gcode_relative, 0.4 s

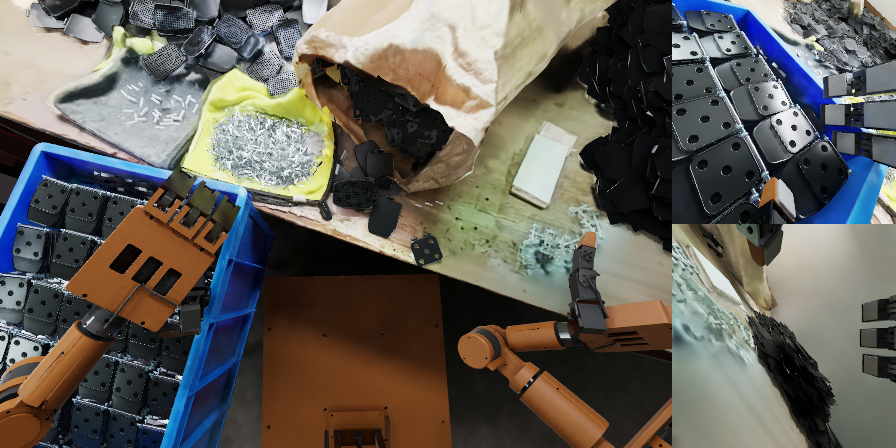R 319 -437 103, 93 -1 -38, 2 100 1, 114, tips -129 -30 147, -227 -162 111, -204 -195 108, -176 -221 95. L 333 306 84, 11 41 -90, 97 15 19, 66, tips -130 51 136, -168 138 126, -130 153 128, -104 177 116. Camera 271 62 636, 17 -1 -98, -2 -100 1

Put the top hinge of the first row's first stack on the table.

T2 G91 G1 X0.9 Y-0.3 Z0.8 A-0.2 B0.0 C0.0 S65.9
T2 M100 (thumb) -0.2 1.6 -1.2
T2 M100 (index) -2.2 1.2 -4.2
T2 M100 (middle) -3.5 3.6 0.7
T2 M100 (ring) -2.7 3.0 0.5
